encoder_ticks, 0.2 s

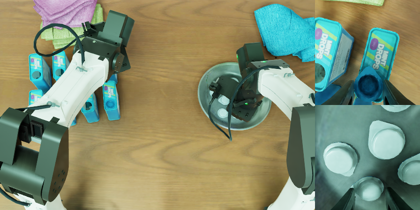R joints 7 111 66 -45 0 -52, 324 -213 22, -1 -1 -100, 85 -53 0, 31. L joints -20 109 80 -41 -17 -35, 424 155 113, 41 16 -90, 33 -94 -2, 30. Camera 28 38 915, 33 -2 -94, 0 -100 2
2131,3309,2795,1531,2045,1459,31,1821,3284,2959,1584,1859,1644,30

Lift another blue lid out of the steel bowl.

2131,3309,2795,1531,2045,1459,31,1822,3285,2960,1586,1875,1647,18
